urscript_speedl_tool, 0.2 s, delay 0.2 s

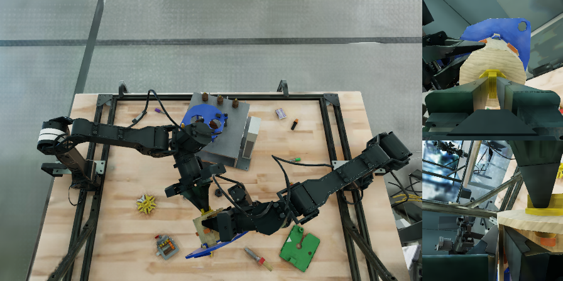R -17 730 123, -93 36 -3, 33 88 34, 4. L -25 755 166, 37 22 -90, -71 70 -12, 9. Camera 1023, -1 90 43, 100 1 0

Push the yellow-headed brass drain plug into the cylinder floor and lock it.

speedl(in_tool([0.010, 0.003, 0.000, 0.01, 0.04, -0.02]), a=5) # right
rq_move(255) # right
speedl(in_tool([0.000, -0.007, 0.001, 0.00, 0.03, -1.21]), a=5) # left
rq_move(255) # left
